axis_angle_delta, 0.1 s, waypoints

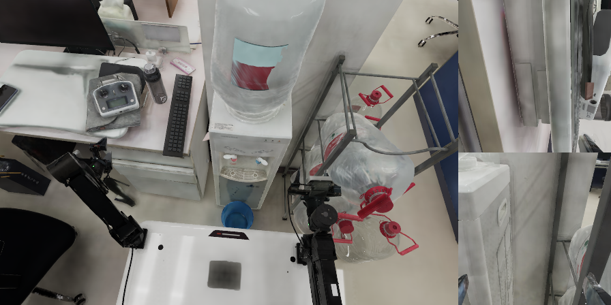R 244 -291 162, 100 1 -6, 1 -100 3, 88. L 349 512 25, 98 2 -21, 21 -14 97, 87. Camera -124 -29 965, 46 3 -89, 9 -100 1

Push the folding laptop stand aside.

left position: 0.2 0.9 -0.8; rotation: -0.93 -0.36 -0.08 5.0
